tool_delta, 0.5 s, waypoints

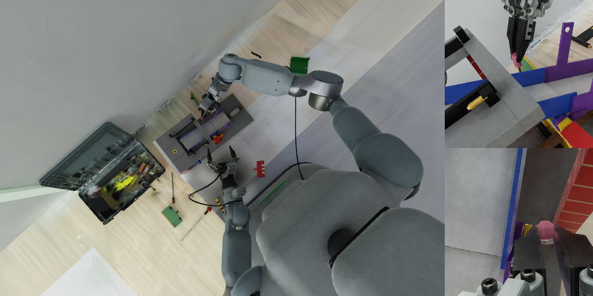R -90 1112 218, -42 76 -49, -79 -4 61, 10. L -13 1019 67, -26 28 93, 91 39 13, 100. Camera 1283, 0 100 6, 100 0 0

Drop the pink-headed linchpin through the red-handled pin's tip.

R500500501500500500490 L500500500500500500499
